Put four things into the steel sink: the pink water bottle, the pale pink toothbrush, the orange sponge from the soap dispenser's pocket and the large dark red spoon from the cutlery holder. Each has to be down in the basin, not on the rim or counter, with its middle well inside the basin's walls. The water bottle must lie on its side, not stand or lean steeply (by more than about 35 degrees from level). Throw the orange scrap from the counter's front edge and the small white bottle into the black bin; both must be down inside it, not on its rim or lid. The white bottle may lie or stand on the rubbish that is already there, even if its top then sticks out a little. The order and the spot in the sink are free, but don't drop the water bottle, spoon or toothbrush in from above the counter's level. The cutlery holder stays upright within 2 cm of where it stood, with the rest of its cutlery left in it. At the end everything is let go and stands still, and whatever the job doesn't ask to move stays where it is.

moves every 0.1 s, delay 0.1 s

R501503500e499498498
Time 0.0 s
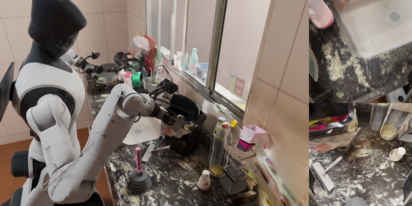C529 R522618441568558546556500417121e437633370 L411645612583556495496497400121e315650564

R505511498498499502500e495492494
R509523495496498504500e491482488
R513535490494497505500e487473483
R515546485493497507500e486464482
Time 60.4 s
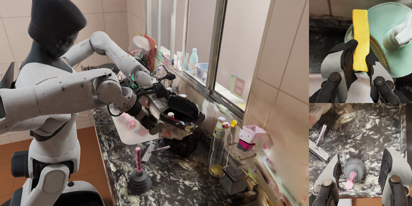C529 R505615421563575522533500406052e396567369 L534654543578561515535478409009e425577571

L500498500
hold
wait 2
L492491498
L485482496
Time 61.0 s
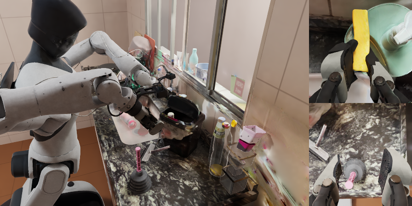C529 R505615421563575522533500406052e396567369 L533653543578561515535478409009e424576572

L474486487499503502491
L465496480498506504491
L452512475497509506491
L445521474496511508491
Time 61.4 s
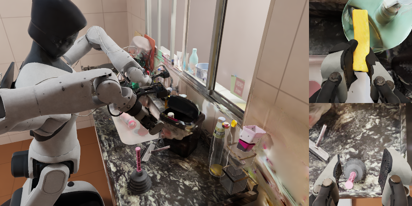C529 R505615421563575522533500406052e396567369 L521650537576565509531477408009e420571576

L442535478495513510491
L444542484495513510491
L449551490496513511491
L455556490496513512491
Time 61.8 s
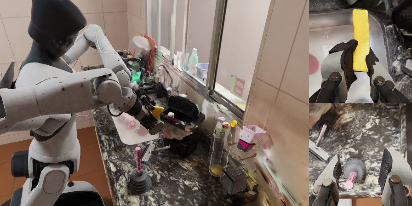C529 R505615421563575522533500406052e396567369 L499664528567574491516474405009e415571583

L468564495497511511491
L478570497497511510491
L487563500498507507491
L492553502499504505491
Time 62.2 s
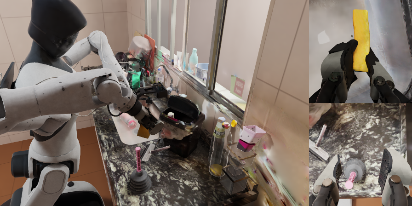C529 R505615421563575522533500406052e396567369 L487689525554581477504470405009e419580584

L496541500499503503491
L497535501
L498520500500500501537
L498508500500500500537
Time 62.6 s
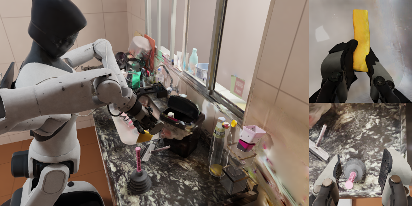C529 R505615421563575522533500406052e396567369 L486704525550583474502469405013e423590582

L500502500500500500528
L500501500500500500509
hold
hold
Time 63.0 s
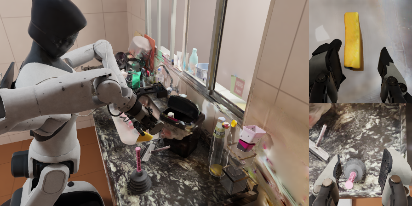C529 R505615421563575522533500406052e396567369 L486705526550583474502469405045e423590582

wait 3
L499485499
L498469498
L504446499501502498508
L507433500502503497508
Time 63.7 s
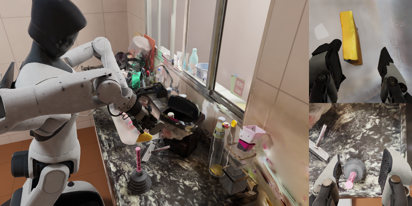C529 R505615421563575522533500406052e396567369 L485697525549583474502470405046e421585583

L516426502505505495505
L520426504507507493500
L526427506507508491500e476466500
L526429506507508492500e477472500
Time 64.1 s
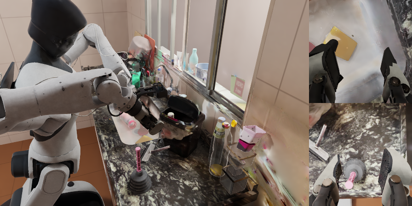C529 R505615421563575522533500406052e396567369 L490670526552582476492477403052e413568583

L534437508507507492500
L541442509507507492500
L550455512507506493500
L557462512506506493500
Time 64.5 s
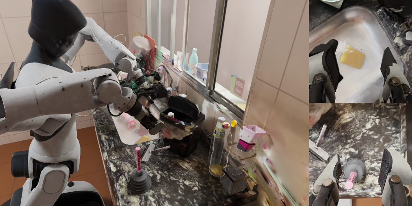C529 R505615421563575522533500406052e396567369 L504646529557579478479488403052e409560580

L562473514506505494500
L565480515506505495500
L552486513504504496500e527523484
L539490511503502497500e520521489
